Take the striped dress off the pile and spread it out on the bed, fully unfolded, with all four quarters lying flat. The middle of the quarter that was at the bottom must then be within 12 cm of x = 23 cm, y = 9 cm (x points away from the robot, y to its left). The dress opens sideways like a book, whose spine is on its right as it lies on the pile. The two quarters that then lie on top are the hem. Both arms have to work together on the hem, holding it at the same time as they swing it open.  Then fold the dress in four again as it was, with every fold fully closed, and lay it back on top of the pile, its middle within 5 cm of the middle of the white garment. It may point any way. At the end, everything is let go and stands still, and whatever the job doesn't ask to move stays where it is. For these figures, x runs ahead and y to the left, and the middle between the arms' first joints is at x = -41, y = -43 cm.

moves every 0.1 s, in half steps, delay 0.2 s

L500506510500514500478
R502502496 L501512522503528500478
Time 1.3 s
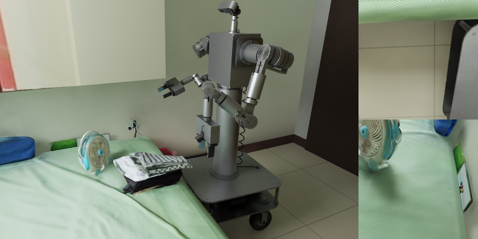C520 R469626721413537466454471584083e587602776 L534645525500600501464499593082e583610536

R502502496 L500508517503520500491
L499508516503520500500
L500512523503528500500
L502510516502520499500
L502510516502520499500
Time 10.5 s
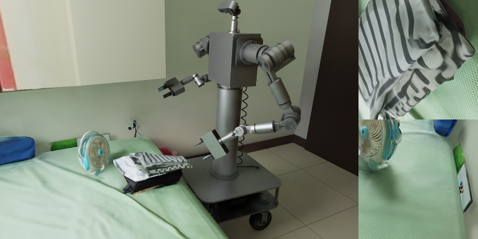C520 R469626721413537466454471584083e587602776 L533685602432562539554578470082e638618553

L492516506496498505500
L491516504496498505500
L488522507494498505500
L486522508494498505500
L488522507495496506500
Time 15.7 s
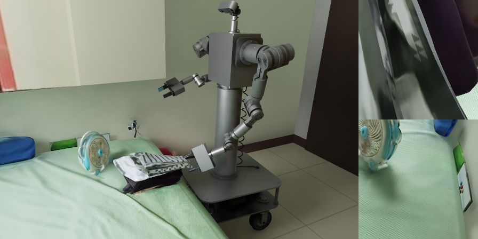C520 R469626721413537466454471584083e587602776 L514709611415550518541583464082e607618589

L493498500
L494500502
L494500502
L496500501
L496500501
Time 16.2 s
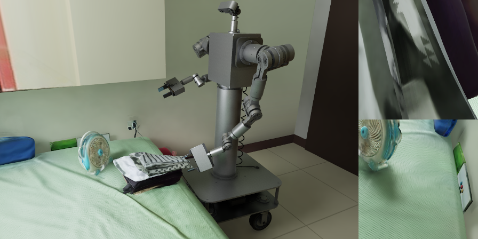C520 R469626721413537466454471584083e587602776 L512709611415550518541584464082e605618588

L496500501
L496498501e500504487
L496500501e500504487
L495500504
L494500502
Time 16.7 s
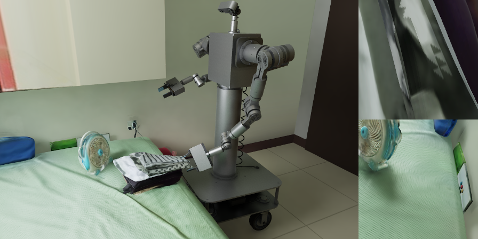C520 R469626721413537466454471584083e587602776 L511709612415550518541584464082e603619587

L496500501
L496500501
hold
L499498498500500500460
L500500500500500500460e504504492
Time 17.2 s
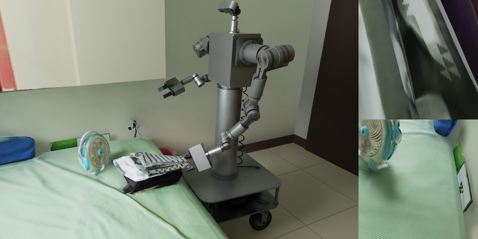C520 R469626721413537466454471584083e587602776 L510709612415550518541584464082e602619587

L500500500500500500460
L500500500500502500460
L502500499502500499460
L500500500502500499460
L501502502500500500460
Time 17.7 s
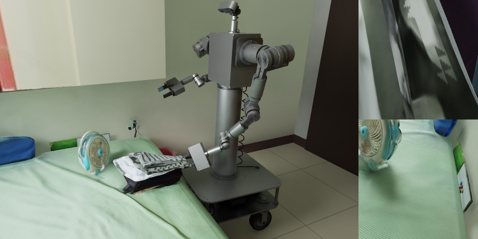C520 R469626721413537466454471584083e587602776 L508708612415549518540584463051e602619586

hold
hold
hold
hold
hold
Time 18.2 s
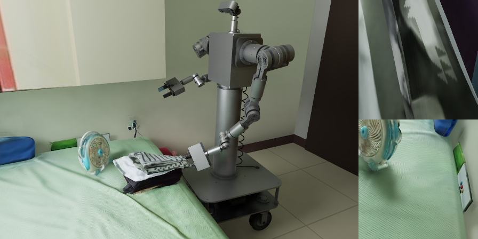C520 R469626721413537466454471584083e587602776 L508708612415549518540584464050e602619586

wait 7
R500500500500500500460 L499486498504498505490
R500500500500500500460 L500474500507496510490
R500500500500500500473 L501474502509494508460
R500500500500500500491e485494526 L501474502509494508460
R500500500500500500495e483494530 L500472500507494510460
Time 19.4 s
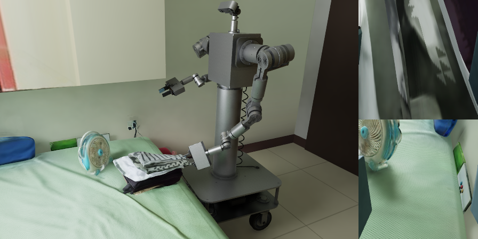C520 R469626721413537466454471584047e587602776 L508704612412544518537587467046e605619585

L502482499505496506460
L502482499506496505460e511506484
L500474500507494510461e512506483
L501472502508496511461
Re489496516 L500474500507496510464
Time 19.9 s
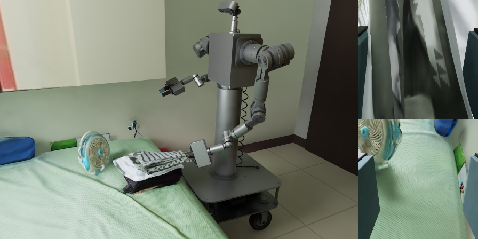C520 R469626720414537466454471584041e585602779 L508698612408536516532591475038e609620584

Re489496516 L502472499507494510465
L501482502505496506467
L500484500505498506468
L499474498509498508469
L500472497507498510470e508506481
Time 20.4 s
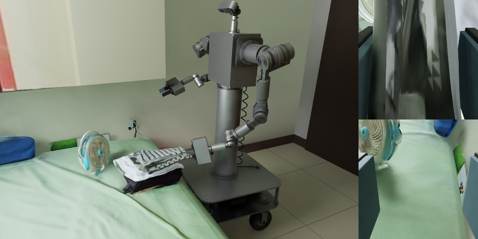C520 R469626720413537466454471584041e584601781 L509692612405528514525595483031e611621583

L500472497507496510471e504506479
L500470500507498510472
L502480499505500506473
L502482496508500507473
L501474494510502510490
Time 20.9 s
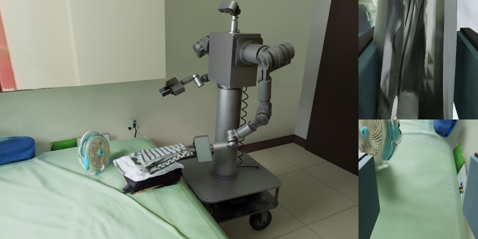C520 R469626720413537466454471584041e584601781 L510686611403520514519598490027e613622579

L499472496507504510490
Re493498510 L501472494509502508490
Re493498510 L501470492510502510490
L500482497505502506490e499502478
L499484496506504505490
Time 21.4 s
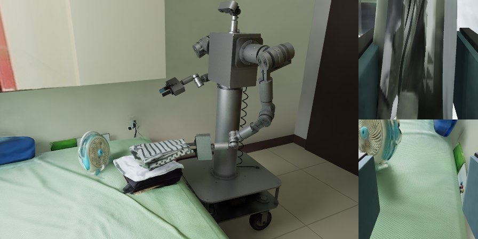C520 R469626720413537466454471584041e583601782 L511680609402511516511599499027e615622575

L501474492510508507490
L503472490510508507490
L503472490512508509490
L501480492508506507490
L500480493508506507490
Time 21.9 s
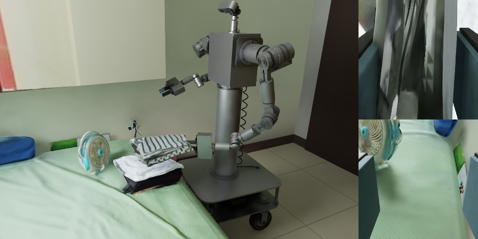C520 R469626720414537466454471584041e583601782 L511674607403504522506600508027e616623568

L501474492512508509490
L503472490512510506490
Re493498510 L503472490512510506490e508498481
Re493498510 L502484493506506505490e506500498
L502486493508504504490
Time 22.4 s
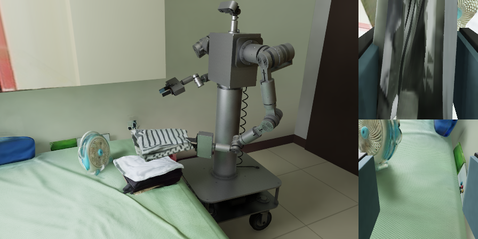C520 R469626720414537466454471584041e583601783 L512668605405495530501598518027e615623560

L501474492512508506490
L503472490512510506490
L503472490515508506490
L504472492515508506490e501498492
L504474492514508505490e505498494
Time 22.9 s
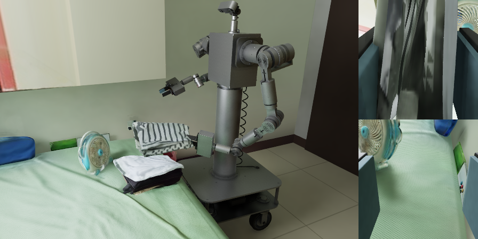C520 R469626720414537466454471584041e582600784 L513662602407487535498596529027e615623556

L503474490515506504490
L502472493515508504490
L504472492515508504490
L504472492515506504490
Re492498509 L502472493515506504490e508500501
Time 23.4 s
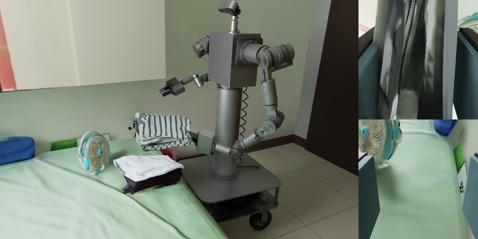C520 R469626720414537466454471584041e582600784 L513655600410479539497590544027e615622553

Re493498510 L502472493517506502490e510500503
L503474490516504501490
L504472492516504501490
L504472492518506501490
L504474495517506502490
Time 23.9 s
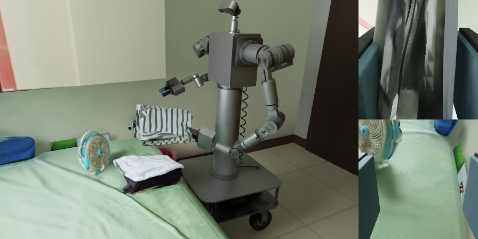C520 R469626720414537466454471584041e581600785 L514648598413471539499582557027e616622551

L504476492516504501490e510500500
L504474492517506500490e514500502
L503472490517506500490
L504478492514504499490
L503478490516504501490
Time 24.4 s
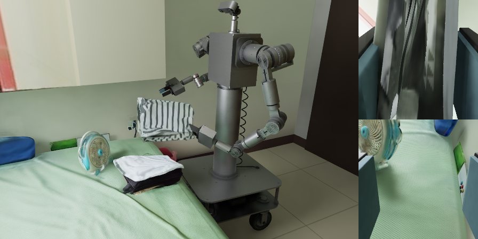C520 R469626720414537466454471584041e581600785 L515641596415465539502571570027e618621549

L504474489519506498490
L504474489519506498490
Re492498509 L504480492514504499490
Re492498509 L503480490514506499490
L504478485517506500490
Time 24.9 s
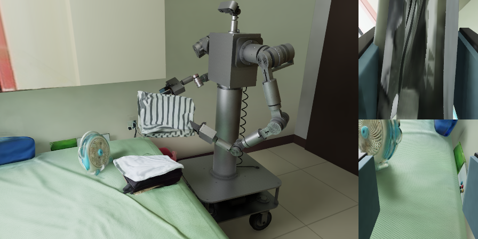C520 R469626720414537466454471584041e581600785 L516635593416460536506559581027e619621547

L504476485519506498490e511500502
L503482490514506499490e512500506
R500500490492496499500 L502484486514504499490
R500498477484492495500 L502478483519508498490
R502498476482492493500 L504478482519508498490
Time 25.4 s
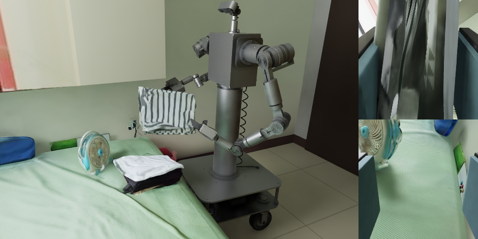C520 R469626720414537465453472584041e580600786 L517630589417456534512545588027e621620545

R502498483488494497500 L502484489512506499490
R500500483488494497500 L502484489513506498490
R499500476484492495500 L504482482519508498490
R501498474482492496500 L504480479519510498490
R501498484489496498500 L502486489512506499490
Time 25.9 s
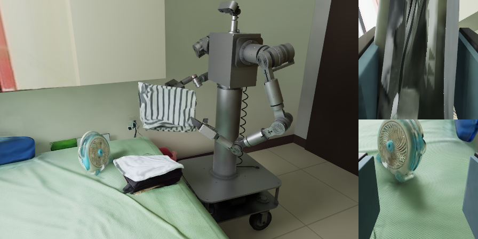C520 R469626714419534453446487583041e578600788 L518625585418452532519530594027e622619542

R501500484489494496500 L502488489513506498490e508500501
R502498476482490493500e483502508 L503484480519510496490e510498497
R501498474481492494500 L503484478519510496490
R501500484489496498500 L502490489512506499490
R501500484490494497500 L502490489512506499490
